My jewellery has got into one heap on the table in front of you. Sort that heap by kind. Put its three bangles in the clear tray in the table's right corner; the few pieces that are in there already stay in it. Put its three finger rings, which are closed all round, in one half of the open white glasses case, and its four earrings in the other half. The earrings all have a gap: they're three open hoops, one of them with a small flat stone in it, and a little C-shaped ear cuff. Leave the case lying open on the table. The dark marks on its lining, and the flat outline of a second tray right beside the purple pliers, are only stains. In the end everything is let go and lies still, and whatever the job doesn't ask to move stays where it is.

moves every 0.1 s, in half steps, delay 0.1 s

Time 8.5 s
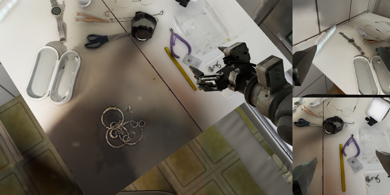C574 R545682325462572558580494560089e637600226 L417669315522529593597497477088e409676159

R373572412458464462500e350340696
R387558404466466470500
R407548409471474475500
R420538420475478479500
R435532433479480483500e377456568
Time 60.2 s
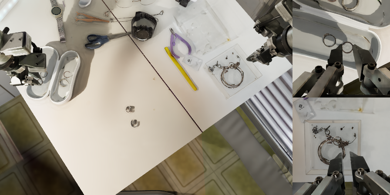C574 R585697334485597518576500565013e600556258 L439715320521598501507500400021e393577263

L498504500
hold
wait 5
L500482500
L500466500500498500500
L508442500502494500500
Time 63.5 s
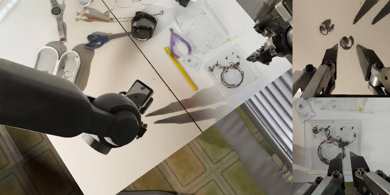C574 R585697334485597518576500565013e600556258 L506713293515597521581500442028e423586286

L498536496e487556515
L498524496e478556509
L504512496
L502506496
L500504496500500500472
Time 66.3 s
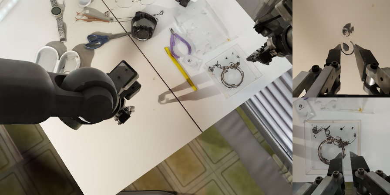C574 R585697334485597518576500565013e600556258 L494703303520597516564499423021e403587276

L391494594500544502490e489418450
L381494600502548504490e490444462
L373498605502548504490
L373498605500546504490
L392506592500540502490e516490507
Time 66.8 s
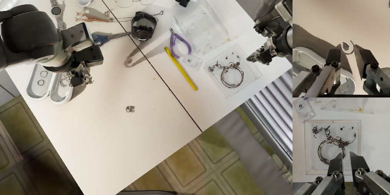C574 R585697334485597518576500565013e600556258 L469703323525597505525499403021e398579269

L414514578502534502490e521502519
L446540547500520502490
L473562525500508502490
L490560505498506500490
L494542502
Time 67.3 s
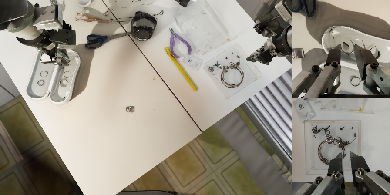C574 R585697334485597518576500565013e600556258 L458713334525597501506500400021e401582273

L496522504500502500514
L500510502502502502508
L500502502502500502506e494508498
Le494508498
hold
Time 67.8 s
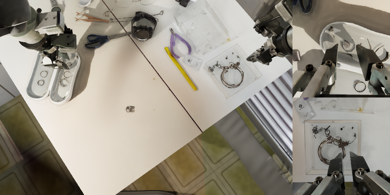C574 R585697334485597518576500565013e600556258 L457716335525597502506501400028e401585274

hold
hold
L500482500498502500500
L500464500500506500500
L506440502502512500493
L516430493502518500493
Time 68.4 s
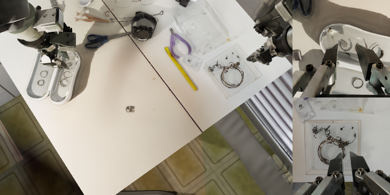C574 R585697334485597518576500565013e600556258 L458710333525597500501499400027e401583273

L529450486504536502494
L543474476504554504500e516490507
L554492463504560504500e521502515
L564498459504562502500
L566500453502566502500
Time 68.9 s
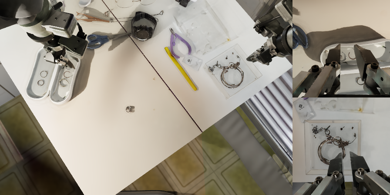C574 R585697334485597518576500565013e600556258 L468703327521598493457503410021e406579274

L564500455502566504500
L560502457502562504500
L562502457502562504500e535510524
L558504459502564504500e529518525
L562504459502564502500
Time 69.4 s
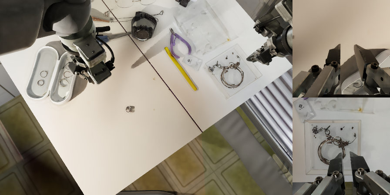C574 R585697334485597518576500565013e600556258 L483703316510599486414502449021e417578280

L558508459502560502500
L556512459502556502500
L558528459502546502500e531542528
L560540459500536502500e528558533
L548538464498526500500
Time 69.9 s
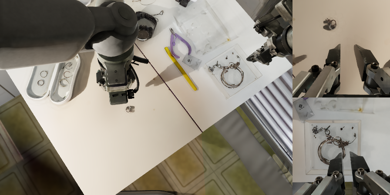C574 R585697334485597518576500565013e600556258 L497709306501599486400500493021e426583286

L533526478500520500500
L516512493500508498500e500524508
L508504498e492520504
hold
L502500504
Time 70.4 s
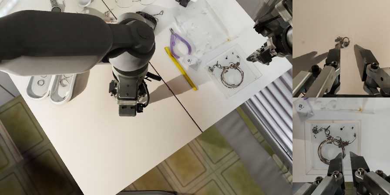C574 R585697334485597518576500565013e600556258 L501712303500599485400500501021e429590289

hold
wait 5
L500516500
L500532500
L500532496
L500522496e486542507
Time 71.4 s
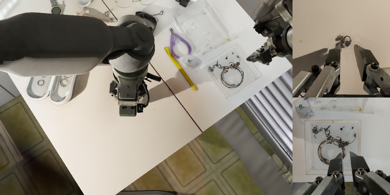C574 R585697334485597518576500565013e600556258 L501717303500599485400500501021e429593290

L500512500e480542505
L504506496
L504502498500500500478
L500502498500500500479
L500500498500500500487
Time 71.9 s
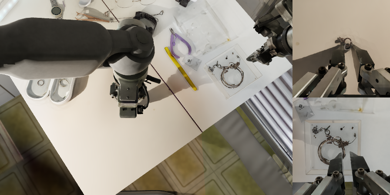C574 R585697334485597518576500565013e600556258 L502718304500599485400500501012e427598291

L500500498500500500488
L500500498500500500488
hold
L498492500
L498484504
L498460506e480504495
L500440508e474498491
L506460504
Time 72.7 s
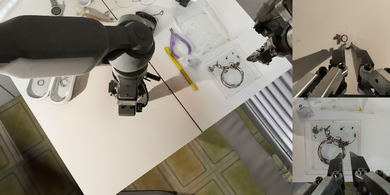C574 R585697334485597518576500565013e600556258 L501712304500599485400500501012e425597290

L504486502
hold
hold
L484490503500494500490
L470478506500486500490
L441468515500474500490
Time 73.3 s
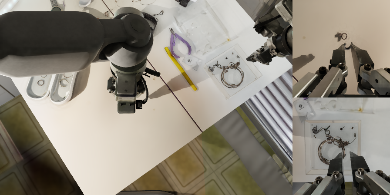C574 R585697334485597518576500565013e600556258 L498708305501599485400501496012e419596287

L419464518500468500490
L411474521500452502490
L421486516500440500490
L415496516500438500490
L409498519500438500490
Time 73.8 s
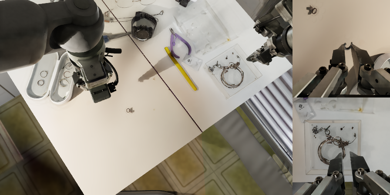C574 R585697334485597518576500565013e600556258 L477703309507599487412500453012e401593277

L405500519500438500490
L405500521500436500490
L423508516500444500490e439524447
L441516513500454498490e454530458
L466542506500472498490
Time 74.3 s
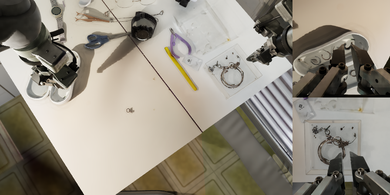C574 R585697334485597518576500565013e600556258 L456704314513599492448500415012e386596265

L480562505500484500490
L490558499498492500490
L494544500498494500490
L498524504500496500514
L498512502500498502508
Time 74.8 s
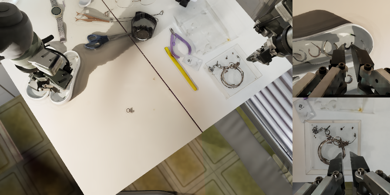C574 R585697334485597518576500565013e600556258 L453715314515599492455500411013e383602263

L498504502502500502506
Le498508498
hold
hold
hold
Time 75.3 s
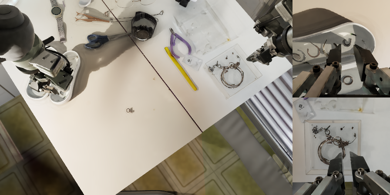C574 R585697334485597518576500565013e600556258 L453715314514599493455500411020e383602263

hold
L500482500
L500464500
L512440501500498498500
L524430499
L562452491502494498500
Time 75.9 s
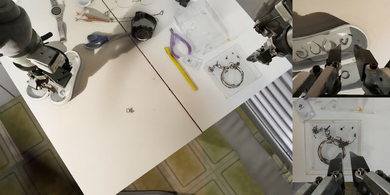C574 R585697334485597518576500565013e600556258 L455706313514599492456499410020e384601264

L593478479502490496500
L618496466498492496500e536522546
L626502464498490496500e547530554
L632510463498490494500
L624516464498490494500
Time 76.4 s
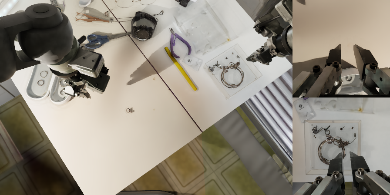C574 R585697334485597518576500565013e600556258 L483704307518598494467500406020e393602273

L599530471498494496500
L577542476500496498500
L549538485e552478531
L522528495
L510512503
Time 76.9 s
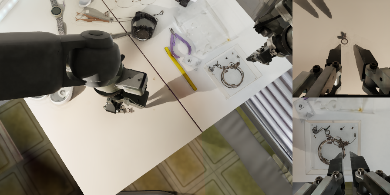C574 R585697334485597518576500565013e600556258 L501712302520598494471501404020e405604283

L504504500e508494504
hold
L500500504
L502498504
hold
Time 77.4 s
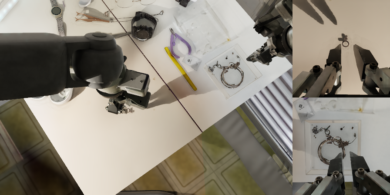C574 R585697334485597518576500565013e600556258 L501712301520598494471500404020e407603284

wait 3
L500516500
L502534500
L500536498
L498526496e520476507
L498514500e524460507
L492506504
